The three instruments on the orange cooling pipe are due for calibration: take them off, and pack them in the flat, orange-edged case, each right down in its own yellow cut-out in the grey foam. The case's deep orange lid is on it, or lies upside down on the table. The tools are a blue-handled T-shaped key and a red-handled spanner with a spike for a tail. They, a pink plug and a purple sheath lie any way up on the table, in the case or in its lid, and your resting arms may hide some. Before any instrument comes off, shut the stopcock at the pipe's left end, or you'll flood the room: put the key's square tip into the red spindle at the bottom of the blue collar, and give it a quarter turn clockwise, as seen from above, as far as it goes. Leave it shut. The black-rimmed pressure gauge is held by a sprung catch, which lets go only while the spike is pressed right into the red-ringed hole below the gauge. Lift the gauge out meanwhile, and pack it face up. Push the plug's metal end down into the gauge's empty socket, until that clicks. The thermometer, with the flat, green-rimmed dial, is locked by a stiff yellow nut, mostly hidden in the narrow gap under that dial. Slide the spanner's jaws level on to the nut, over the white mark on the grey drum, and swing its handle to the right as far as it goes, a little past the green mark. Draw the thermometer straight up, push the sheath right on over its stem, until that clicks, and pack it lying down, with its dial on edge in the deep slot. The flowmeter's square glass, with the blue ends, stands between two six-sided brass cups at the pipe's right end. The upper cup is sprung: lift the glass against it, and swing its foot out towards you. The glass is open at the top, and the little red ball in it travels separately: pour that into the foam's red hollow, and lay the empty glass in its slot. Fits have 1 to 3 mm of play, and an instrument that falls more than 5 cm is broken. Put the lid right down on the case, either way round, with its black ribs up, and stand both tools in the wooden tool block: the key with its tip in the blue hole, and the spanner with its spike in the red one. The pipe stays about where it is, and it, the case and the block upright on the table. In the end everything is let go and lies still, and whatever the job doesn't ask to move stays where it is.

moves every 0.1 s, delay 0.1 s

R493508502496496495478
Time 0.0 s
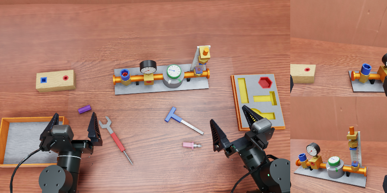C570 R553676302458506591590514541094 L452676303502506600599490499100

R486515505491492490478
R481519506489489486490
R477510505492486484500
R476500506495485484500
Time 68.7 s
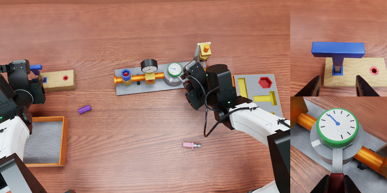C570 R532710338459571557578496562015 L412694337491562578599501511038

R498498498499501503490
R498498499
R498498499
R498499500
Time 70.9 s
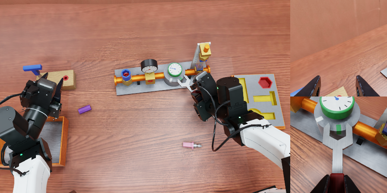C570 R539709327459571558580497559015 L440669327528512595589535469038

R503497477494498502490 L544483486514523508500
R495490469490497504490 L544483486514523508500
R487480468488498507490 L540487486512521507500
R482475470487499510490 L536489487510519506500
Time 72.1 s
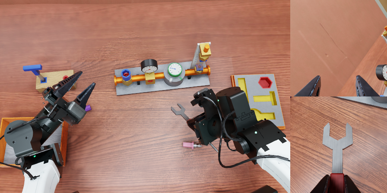C570 R530691300446580527578536551015 L466652318568486572560567457038

R471465496483501513490 L530489490509517506500
R466462502480501515490 L534484489512519507500
R465464506477501515490 L535480489514519508500
R466466511476501515490 L535479490514519508500
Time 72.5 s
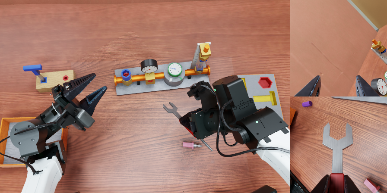C570 R522680300437577514574553540015 L475647315580482558548576457038

R466466514476501516490 L535478489515519508500
R466466517476500517490 L532484495511514507500
R467465518476501517490 L529490500507510505500
R467465518476500517490 L522493504505505503500
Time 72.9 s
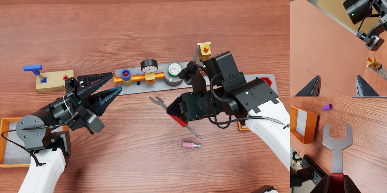C570 R513671305428569498567570524015 L485642312589483542536584459038

R469464518476501516490 L516492505505502502500
R469465519475501517490 L509494507503500500500
R469465519475501517490 L505494506503499500500
R469466518474500516490 L503494506
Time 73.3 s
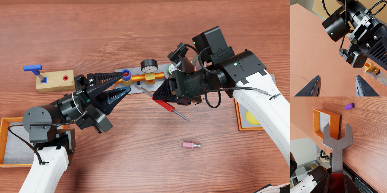C570 R503659312418555484555583503015 L488641312590483539533586460038

R469466517473500516490 L503494505
R477476512480500513490 L503495505
R480478511481500512490 L503495505
R481478512482499511490 L502497504
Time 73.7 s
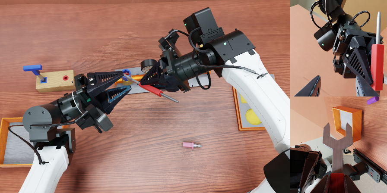C570 R497653316413543478547588487015 L489640313590482539533586462038

R479478514483499511490 L502499504
R484486509486498508490 L501501502
R486489506487498507490
R486489505488498507490
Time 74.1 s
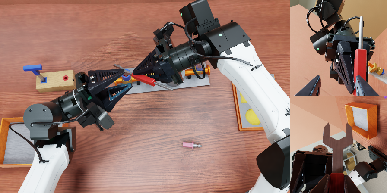C570 R493647320409534475540589477015 L489640314590482539534586462038

R486490506489498506490
R487492505489497505490
R488493506490497505490
R488495506491497505490
